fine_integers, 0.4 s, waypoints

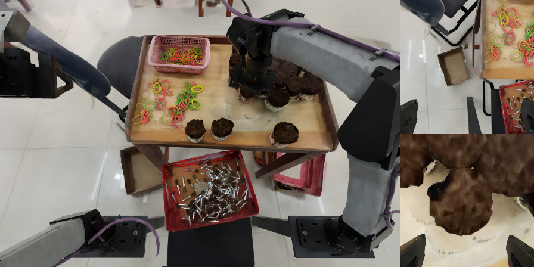R 414 -106 82, 14 -12 -98, -36 -93 7, 69. L 272 348 298, 45 -1 -89, 0 -100 2, 90. Camera 56 52 578, 38 0 -92, 0 -100 0
41363,-10649,8190,29847,-5479,2494,6907,27230,34840,29803,30408,33,7251,8960

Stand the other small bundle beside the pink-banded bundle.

42247,-10664,9200,30003,-5690,3036,6917,27230,34847,29815,30401,55,7258,8960
